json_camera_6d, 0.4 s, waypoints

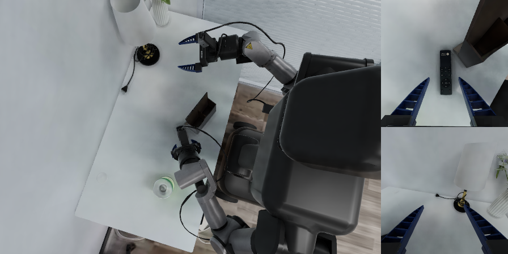R -37 -304 838, -96 3 28, 2 -98 17, 102. L -30 83 955, -15 -30 94, 95 -29 5, 73. Camera 1027, 0 -17 -99
{"right": {"position": [-0.037, -0.304, 0.838], "rotation": [-0.279, -0.171, -0.945, 0.017, -0.985, 0.173], "gripper": 0.102}, "left": {"position": [-0.030, 0.083, 0.955], "rotation": [-0.260, -0.908, -0.329, 0.955, -0.293, 0.054], "gripper": 0.073}}

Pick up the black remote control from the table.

{"right": {"position": [-0.037, -0.304, 0.838], "rotation": [-0.279, -0.171, -0.945, 0.017, -0.985, 0.173], "gripper": 0.102}, "left": {"position": [-0.027, 0.088, 1.001], "rotation": [-0.257, -0.913, -0.317, 0.957, -0.286, 0.047], "gripper": 0.072}}
